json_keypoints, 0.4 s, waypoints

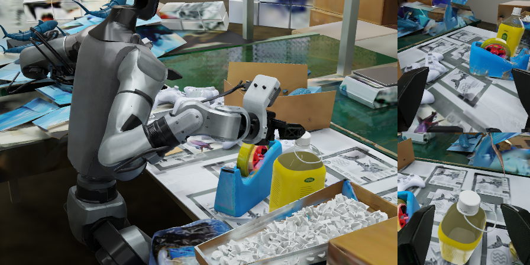R 215 -300 231, 92 26 -29, 28 -96 2, 65. L 160 125 204, 64 -76 -10, -77 -64 0, 82. Camera -353 -1110 642, 40 83 -40, 90 -43 0
{"right": {"points": [104.4, -331.1, 265.7, 203.1, -259.0, 230.1, 226.9, -340.3, 232.2]}, "left": {"points": [82.9, 216.0, 216.2, 120.7, 91.8, 203.9, 198.7, 157.3, 203.8]}}

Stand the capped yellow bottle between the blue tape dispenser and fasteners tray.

{"done": true}
